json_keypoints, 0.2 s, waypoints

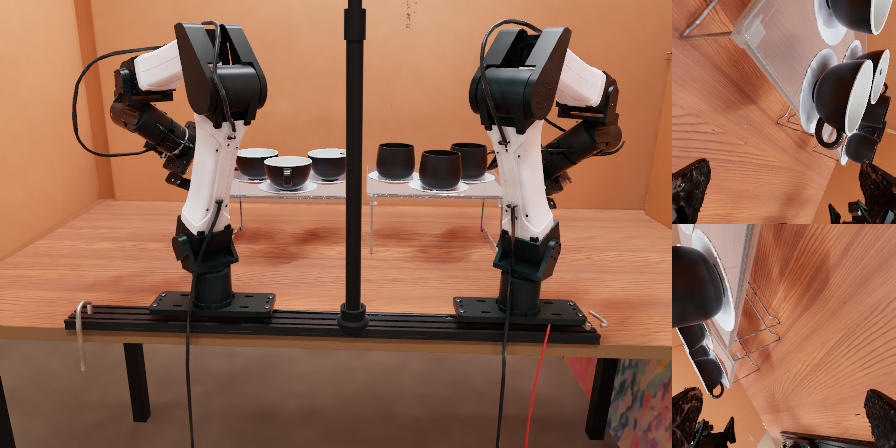R 207 -266 193, 53 57 -63, -55 -33 -77, 95. L 226 292 221, 60 -51 -61, 45 -41 79, 95. Camera -806 8 443, 95 5 -31, 5 -100 0
{"right": {"points": [143.2, -334.4, 268.5, 238.6, -247.0, 237.2, 175.5, -285.5, 149.0]}, "left": {"points": [153.4, 353.3, 293.6, 252.0, 268.0, 266.5, 200.0, 315.0, 174.9]}}

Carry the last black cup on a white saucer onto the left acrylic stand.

{"right": {"points": [142.2, -341.9, 286.7, 241.0, -255.9, 262.4, 188.7, -300.0, 169.1]}, "left": {"points": [142.2, 349.8, 284.2, 242.6, 265.4, 260.4, 189.3, 308.5, 166.6]}}
